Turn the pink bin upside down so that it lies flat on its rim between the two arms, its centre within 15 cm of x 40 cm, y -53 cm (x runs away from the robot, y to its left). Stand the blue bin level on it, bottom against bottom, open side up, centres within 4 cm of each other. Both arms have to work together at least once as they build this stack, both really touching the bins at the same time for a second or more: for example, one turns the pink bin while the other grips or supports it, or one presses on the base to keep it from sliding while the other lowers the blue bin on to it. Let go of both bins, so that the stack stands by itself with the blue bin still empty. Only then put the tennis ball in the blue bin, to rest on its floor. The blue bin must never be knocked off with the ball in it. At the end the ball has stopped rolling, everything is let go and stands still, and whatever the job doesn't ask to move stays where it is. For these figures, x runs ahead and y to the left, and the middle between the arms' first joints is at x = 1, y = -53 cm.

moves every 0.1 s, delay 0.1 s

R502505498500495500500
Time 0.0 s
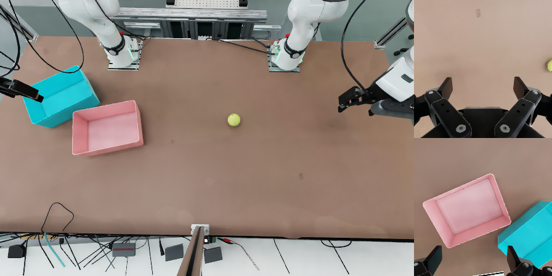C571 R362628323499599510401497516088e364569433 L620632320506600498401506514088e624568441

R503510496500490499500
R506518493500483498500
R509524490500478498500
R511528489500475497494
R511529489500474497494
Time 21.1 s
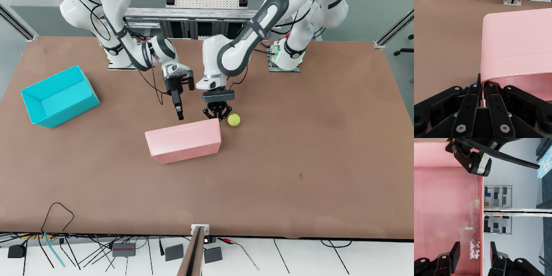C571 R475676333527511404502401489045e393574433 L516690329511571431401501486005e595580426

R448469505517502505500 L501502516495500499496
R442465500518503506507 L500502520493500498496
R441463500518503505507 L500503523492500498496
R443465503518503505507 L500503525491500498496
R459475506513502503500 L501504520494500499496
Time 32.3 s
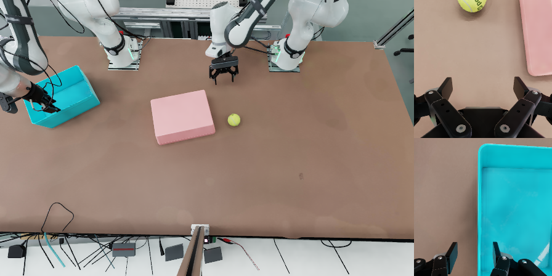C571 R316699354492599509444488582052e355567442 L524709400514592462402509485088e603570447

R501502501 L495497500
R502501500 L496498500
R502500500 L497500501
R502500500 L497500501
L498501502
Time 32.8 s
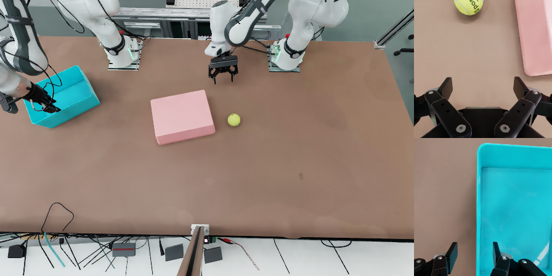C571 R316699354492599509443488582052e355567441 L523708399513592462401508486088e603569448

L499501501
hold
L501502499
L501502499
L501502499
L501502499
L500502499
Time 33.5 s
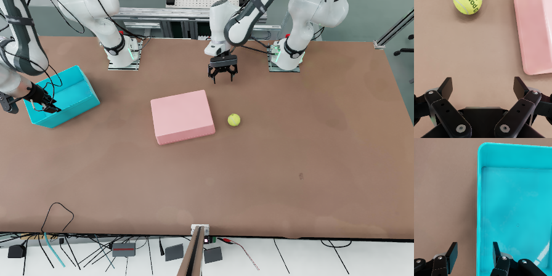C571 R316699354492599509443488581052e355567441 L523707400513591462401508487088e603570448

hold
hold
L499502501
hold
hold
hold
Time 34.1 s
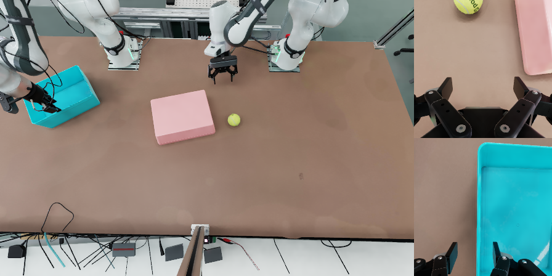C571 R316699354492599509443488581052e356567441 L523708400513592462401509486088e603570447

hold
hold
R500514502
R499529503
R497539505
R494545505
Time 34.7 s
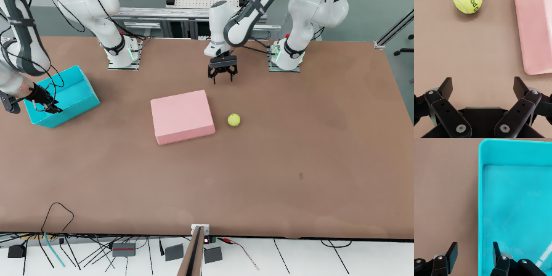C571 R317702355494599508444490582052e356567440 L523708400513592462401509486088e603570447

R492541504
R492535503
R492525501
R494517501
R496509500501499500460
